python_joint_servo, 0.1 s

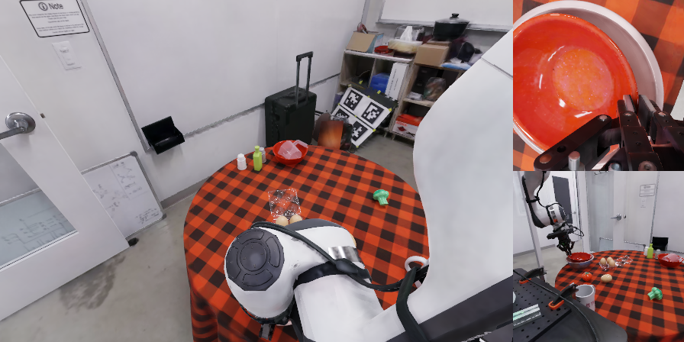R joints 34 42 -3 -113 -24 151 23, 512 288 98, 9 -20 -97, -50 84 -22, 7. Camera 366 445 674, 59 -51 -63, -69 -73 -5
arm.servo_j([0.599, 0.736, -0.050, -1.967, -0.417, 2.629, 0.394])
arm.gripper.move(0.007)

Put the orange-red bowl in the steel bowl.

arm.servo_j([0.615, 0.762, -0.068, -1.961, -0.425, 2.672, 0.432])
arm.gripper.move(0.000)
